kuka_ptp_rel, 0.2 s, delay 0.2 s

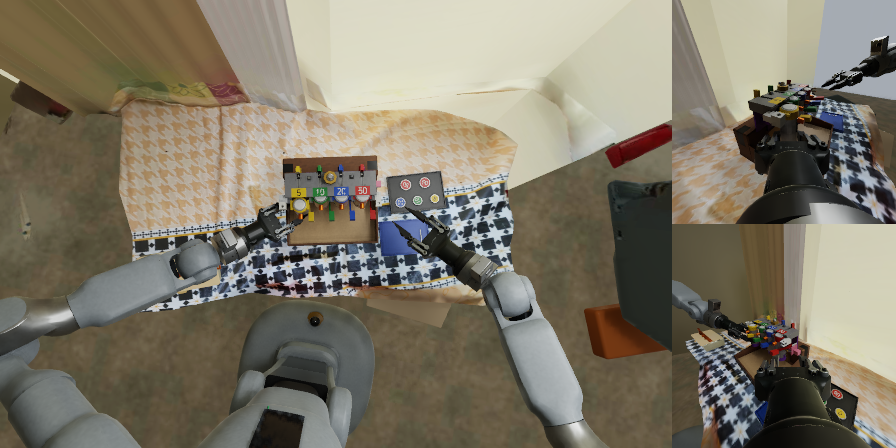R joints -36 22 -27 94 55 4 -33, 507 -179 168, 49 80 -35, 85 -53 -1, 45. L joints 26 -27 55 -105 -58 -7 -3, 492 71 107, 62 -69 -37, -74 -67 0, 38. Camera 364 -40 1082, 10 2 -99, 18 -98 0

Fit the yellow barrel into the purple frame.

R: GRIP(45.7)
L: PTP_REL {A1 0.01, A2 0.01, A3 -0.02, A4 0.02, A5 0.01, A6 0.02, A7 0.08}
L: GRIP(0.0)
